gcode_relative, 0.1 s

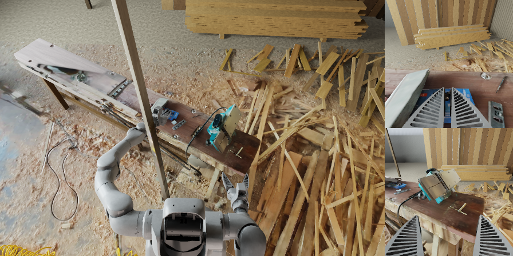R 332 -262 152, 92 -2 -39, -2 -100 0, 119. L 825 149 64, 80 -36 -48, -41 -91 -1, 11. Camera -161 -19 1346, 55 0 -83, 2 -100 2

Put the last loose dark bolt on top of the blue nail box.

T2 G91 G1 X1.0 Y1.2 Z-0.8 A0.0 B0.0 C0.0 S0.0
